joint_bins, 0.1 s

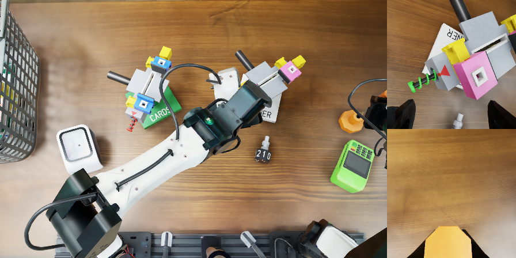R joints -34 75 46 -14 -19 -17, 335 -411 164, 76 -12 -64, -15 -99 0, 20. L joints -50 98 76 -30 -15 -58, 325 -73 167, 58 -30 -76, 7 -91 41, 63. Camera 30 32 906, 30 1 -95, 0 -100 -1

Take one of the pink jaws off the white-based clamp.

128 128 128 128 128 128 0 136 134 136 129 135 126 155
